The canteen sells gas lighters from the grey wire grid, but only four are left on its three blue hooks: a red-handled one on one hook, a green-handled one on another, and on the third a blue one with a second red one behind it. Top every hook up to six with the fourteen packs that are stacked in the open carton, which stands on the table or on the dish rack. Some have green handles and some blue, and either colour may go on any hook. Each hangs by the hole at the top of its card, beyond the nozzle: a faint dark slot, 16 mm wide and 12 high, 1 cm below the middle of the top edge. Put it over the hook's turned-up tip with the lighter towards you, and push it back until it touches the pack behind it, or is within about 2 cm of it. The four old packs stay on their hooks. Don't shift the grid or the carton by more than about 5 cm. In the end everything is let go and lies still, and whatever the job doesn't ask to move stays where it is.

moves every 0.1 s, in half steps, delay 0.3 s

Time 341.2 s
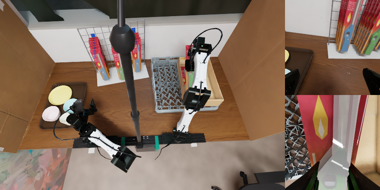C560 R584677398515595527599488489036 L411695352490514599599488512091

R449462487523520494490
R445464487525520494490
R427462484527520491490
R451464485523516494490
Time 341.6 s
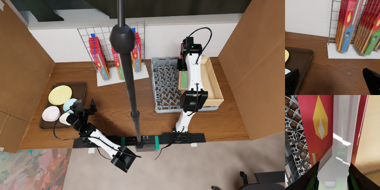C560 R572675398518593531598487483036 L411695352490514599599488512091

R455466485526518496490
R451468485530518494490
R431468483534516493490
R454468483526514496490
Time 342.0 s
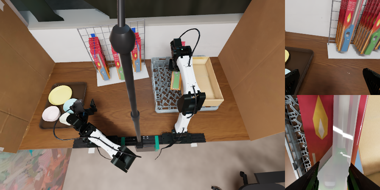C560 R560674398522590538597485478036 L411695352490514599599488512091

R463470483528516497490
R457472485534514495490
R435474482539510496490
R458472480530510496490
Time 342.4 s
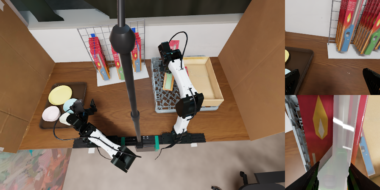C560 R549673398525585546596485475036 L411695352490514599599488512091

R465474482533508498490
R459478484539506498490
R451480480539502498490
R449486479541498497490
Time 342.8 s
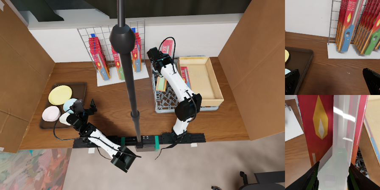C560 R537674397527579556595486473036 L411695352490514599599488512091

R450490483546494498490
R473486482535498497490
R479488482534494493490
R473490490540488495490
